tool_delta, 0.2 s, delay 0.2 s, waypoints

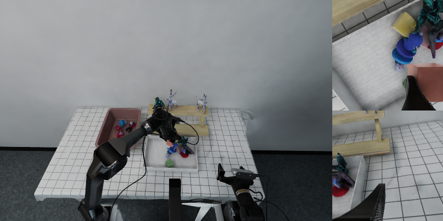R 316 734 278, 3 38 92, 99 11 -8, 100. L 31 733 422, 18 98 4, 86 -14 -49, 34. Camera 882, 1 76 66, 100 -1 0

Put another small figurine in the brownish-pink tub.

R500500500500500500500 L466407540513482560466
